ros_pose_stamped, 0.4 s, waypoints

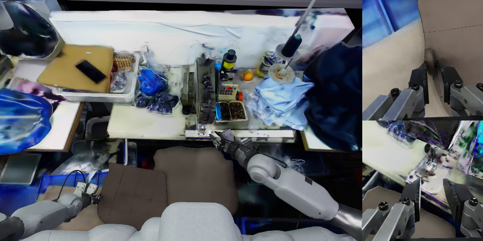R 461 -113 201, 68 43 -59, 54 -84 0, 30. L 203 476 -113, 21 -4 -98, -22 -98 -1, 12. Camera 55 37 1089, 47 0 -88, 3 -100 1
right_pose: {position: {x: 0.4614, y: -0.1133, z: 0.2011}, orientation: {x: -0.856, y: -0.248, z: -0.435, w: 0.127}}
right_gripper: {position: 0.0296}
left_pose: {position: {x: 0.2026, y: 0.4755, z: -0.1131}, orientation: {x: 0.988, y: -0.108, z: 0.107, w: 0.009}}
left_gripper: {position: 0.0116}

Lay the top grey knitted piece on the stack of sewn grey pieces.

right_pose: {position: {x: 0.4615, y: -0.1134, z: 0.2011}, orientation: {x: -0.856, y: -0.248, z: -0.435, w: 0.127}}
right_gripper: {position: 0.0299}
left_pose: {position: {x: 0.1963, y: 0.4837, z: -0.1014}, orientation: {x: 0.988, y: -0.108, z: 0.106, w: 0.009}}
left_gripper: {position: 0.0000}
